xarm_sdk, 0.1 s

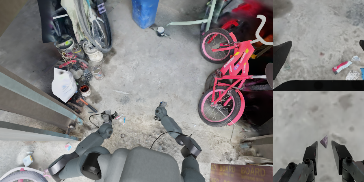R 527 -85 31, 35 -8 -93, -15 -99 3, 24. L 346 379 143, 62 25 -75, 35 -94 -1, 100. Camera 101 54 1454, 36 10 -93, 27 -96 0
right.set_servo_cartesian([526.6, -84.7, 31.4, 178.3, -20.9, -8.1])
right.set_gripper_position(200)
left.set_servo_cartesian([346.1, 379.1, 143.0, -178.9, -41.7, 20.0])
left.set_gripper_position(836)

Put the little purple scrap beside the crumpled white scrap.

right.set_servo_cartesian([528.8, -85.9, 31.4, 177.7, -21.0, -8.0])
right.set_gripper_position(212)
left.set_servo_cartesian([348.1, 377.7, 146.0, -179.2, -41.9, 20.5])
left.set_gripper_position(850)
